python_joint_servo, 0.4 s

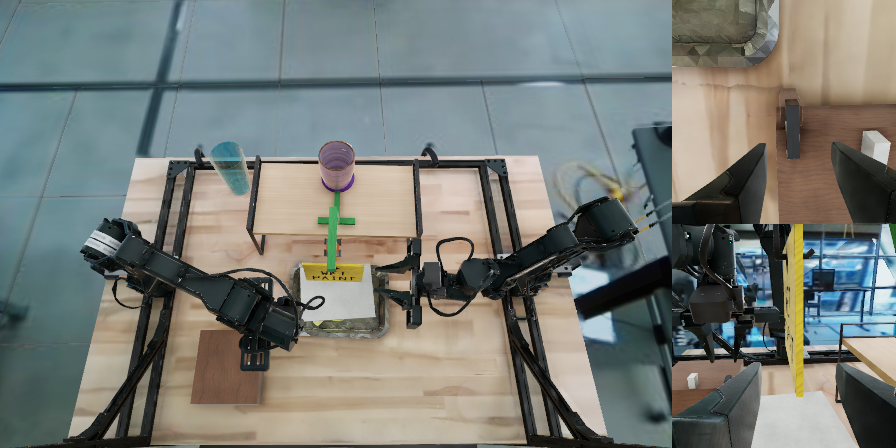R joints 18 82 17 69 21 -2, -46 -91 212, 8 99 9, 100 -8 0, 39. L joints -25 103 86 -74 0 -25, -135 164 135, 2 -1 -100, -100 -1 -2, 35. Camera -300 -7 1038, 42 1 -91, 0 -100 -1
right.servo_j([0.314, 1.423, 0.291, 1.203, 0.375, -0.033])
right.gripper.move(0.039)
left.servo_j([-0.435, 1.795, 1.496, -1.289, -0.004, -0.430])
left.gripper.move(0.035)

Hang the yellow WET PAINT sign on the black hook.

right.servo_j([0.321, 1.405, 0.280, 1.197, 0.383, -0.032])
right.gripper.move(0.040)
left.gripper.move(0.036)
